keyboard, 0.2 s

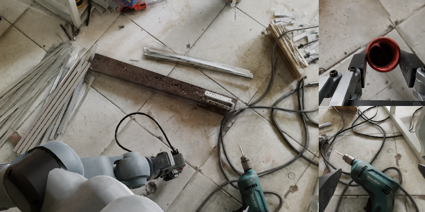R 305 1212 -34, 46 58 67, 81 3 -58, 101. L 67 1370 135, 48 87 14, 30 -1 -95, 39. Camera 1441, 0 97 24, 100 0 0

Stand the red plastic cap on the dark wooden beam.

L> a14 r6 w27 x6
